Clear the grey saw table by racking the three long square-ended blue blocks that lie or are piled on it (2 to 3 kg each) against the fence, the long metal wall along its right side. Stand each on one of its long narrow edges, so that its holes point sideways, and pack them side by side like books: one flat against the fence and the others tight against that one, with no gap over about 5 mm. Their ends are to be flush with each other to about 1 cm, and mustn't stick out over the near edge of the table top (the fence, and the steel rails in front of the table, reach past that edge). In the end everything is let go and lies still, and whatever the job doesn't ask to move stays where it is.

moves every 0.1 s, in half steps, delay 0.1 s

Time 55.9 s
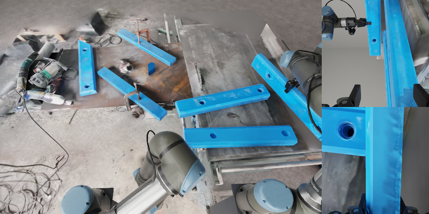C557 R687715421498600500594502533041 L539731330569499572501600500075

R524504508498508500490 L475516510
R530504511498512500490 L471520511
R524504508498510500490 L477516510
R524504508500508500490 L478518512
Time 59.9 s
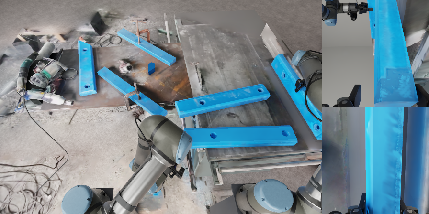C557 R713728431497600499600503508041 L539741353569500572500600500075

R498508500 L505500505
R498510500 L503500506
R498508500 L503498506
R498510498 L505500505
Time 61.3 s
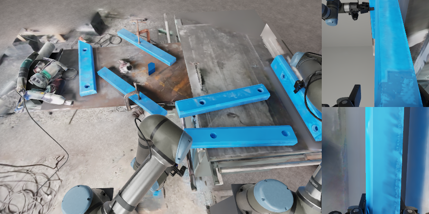C557 R713731431497600499600504508041 L541741355569500572500600500075

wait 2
R498500500500502500514 L500500500500500500460
R496500501500502500508 L500500500500500500460
R498500500500502500508 L500500500500500500460
L500500500500500500460
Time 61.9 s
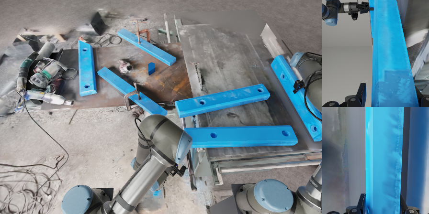C557 R713731431497600499600504508047 L541741355569500572500600500055

R500488498 L500500500500500500460
R500476498 L500500500500500500460
R500466498 L500500500500500500460
R500466498
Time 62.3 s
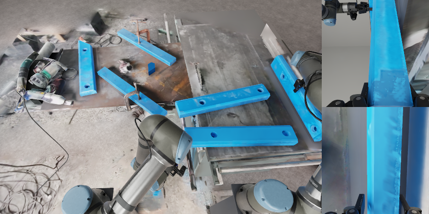C557 R713728431496600499600504508048 L541741355569500572500600500051

R500468498500498498500
R500468500
R500466500500494498500
R498470500
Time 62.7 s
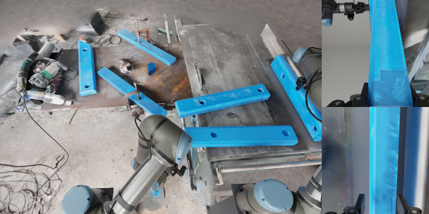C557 R712722431497600499600503509048 L541741355569500572500600500051

R494480499497486496500 L499488504486500500490
R492490499495480495500 L499478506471500499490
R492494499495480495500 L499476506471500499490
R492498499495478495500 L499478508471500499490
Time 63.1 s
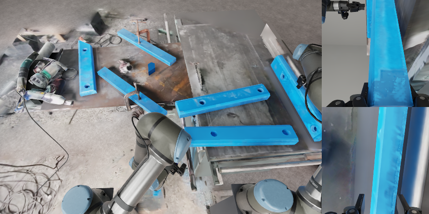C557 R711719431500600497598501519048 L541739356569510572500599486051

R488498500495472493500 L500476512469500499490
R489500498495476495500 L500478510471500499490
R488500498495474493500 L500480512471500499490
R488500498495472493500 L498480514465500498490
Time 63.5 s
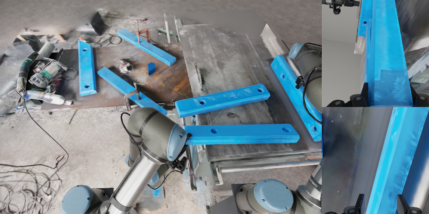C557 R710719431504600495595498532048 L541736358569520569501596471051

R484500499492462491500 L499476518457500499490
R484500499492462491500 L499476520455500497490
R484500499492462489500 L500478522455500499490
R484500499494462489500 L498480523455500497490
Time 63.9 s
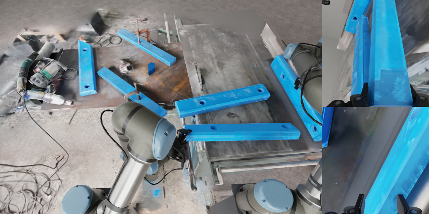C557 R707719431510599492585495552048 L540732361569537562501585447051

R484498499492462491500 L498482525457500499490
R484500501492462491500 L498484525457500499490
R484500501492462491500 L501484528457500499490
R486502500494464491500 L501486528455500497490
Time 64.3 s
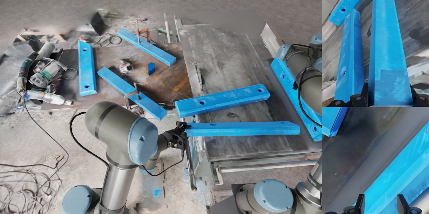C557 R704718431518598492570493571048 L540730365569553549502567425051

R486502498492464491500 L501490530455500497490
R488504500492466491500 L501490530457500497490
R490508500492464491500 L501492530457500499490
R492512499492462489500 L501494530457500499490
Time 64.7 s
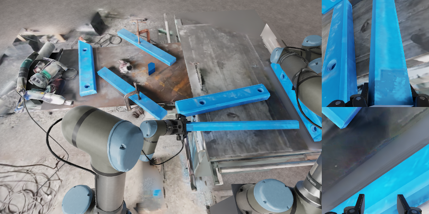C557 R701719432526596493552493585048 L540729370570564532503543410051

R494522499492458489500 L499496531455500497490
R496526499492458489500 L501498530457500497490
R500532498492460491500 L501500530457500497490
R500532498492462489500 L501502530457500499490
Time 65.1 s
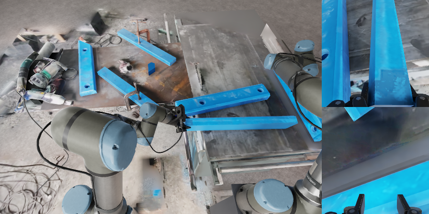C557 R700723432533594496528494596048 L540729376570570513503515401051

R502522500495476493500 L499502520471500499490
R500522500495476493500 L500500510488500500490
R502524500495472493500
R502524498495476495500
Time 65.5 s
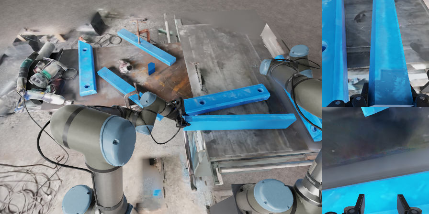C557 R700727432538592499510496599048 L540729379570571502503500400051

R502524498495480495500
R502528500495480495500
R504528497495480495500
R504528497498490498500
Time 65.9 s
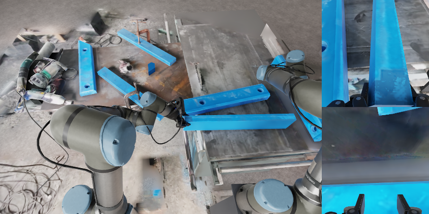C557 R701731432542591503495499600048 L540729379570571502503500400051

R506530497498496500500
R508538497
R508530497
R508530497
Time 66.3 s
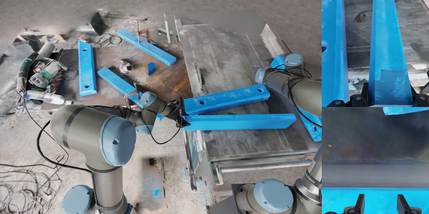C557 R702736432542591504492499600048 L540729379570571502503500400051

R508532499
R508538499
R506528497
R510524496
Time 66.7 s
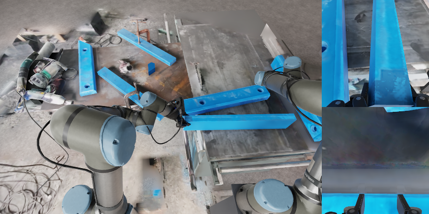C557 R703741432542591504492499600048 L540729379570571502503500400051

R516522497
R514520498
R516512499
R516506499
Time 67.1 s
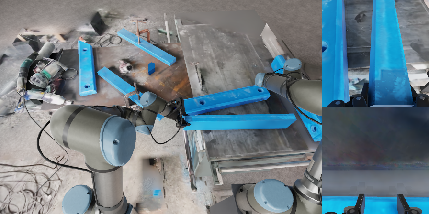C557 R705743432542591504492500600048 L540729379570571502503500400051

R516506499
R514504500
R516504497
R516504499
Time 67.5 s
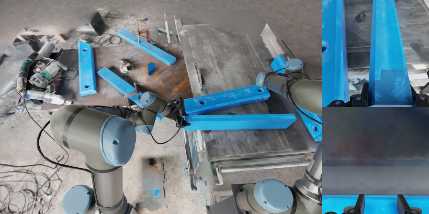C557 R707743433541591504492500600048 L540729379570571502503500400051

R514504498
R514504500
R516504497
R514504498
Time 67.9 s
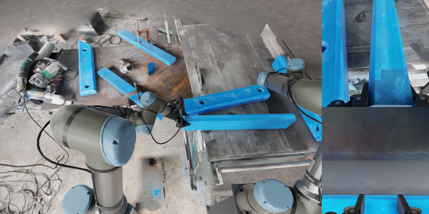C557 R709743433541591504492499600048 L540729379570571502503500400051

R512504496
R510504498
R510504498
R510504498
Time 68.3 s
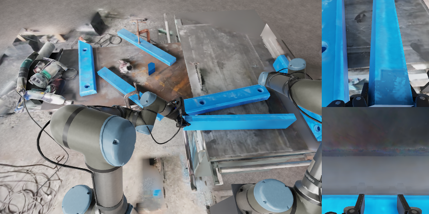C557 R711743433541591504492500600048 L540729379571571502503500400051

R510504496
R510506496
R508506497
R508506497
